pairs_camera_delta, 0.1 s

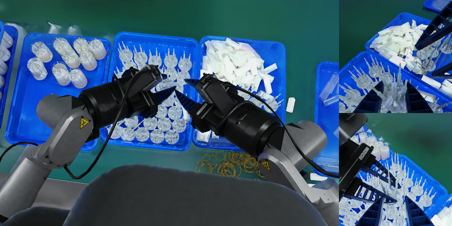R 35 -56 778, -65 -46 61, 67 -72 16, 30. L -4 -72 836, 74 -30 60, 50 85 -19, 28. Camera 931, 0 -22 -98

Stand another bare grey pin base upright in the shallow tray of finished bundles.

R: position x=+54 y=+25 z=+4 rotation rx=+0.0 ry=+2.6 rz=+9.0 grip=+7 | L: position x=-29 y=+1 z=+1 rotation rx=+0.0 ry=-0.9 rz=-2.3 grip=-15
